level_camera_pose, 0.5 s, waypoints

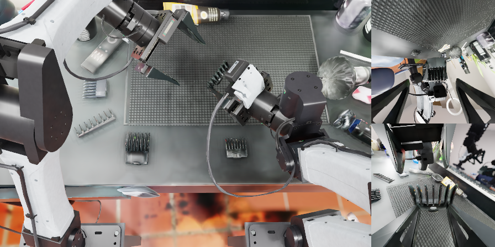R 76 583 308, -69 28 66, 61 -27 75, 53. L 3 537 326, 75 60 -27, 54 -32 78, 89. Camera 701, 0 94 34, 100 -1 0
R519646327431528566561473575053 L501634331575560473554468578089

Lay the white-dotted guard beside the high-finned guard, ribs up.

R516646331451555567574486565042 L483642333555583489538488592085
